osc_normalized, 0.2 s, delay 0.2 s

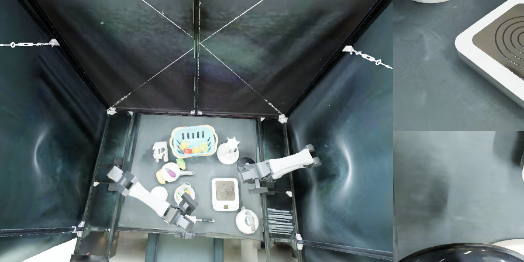R 39 -320 132, 20 3 -98, -15 99 0, 23. L -154 -10 69, 61 -57 -55, -68 -73 -1, 28. Camera -268 -30 1331, 39 1 -92, 2 -100 0

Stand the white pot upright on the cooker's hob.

[0.000, 0.000, 0.000, 0.000, 0.000, 0.000, 1.00, 0.006, 0.009, -0.034, 0.008, -0.008, 0.000, 0.24]
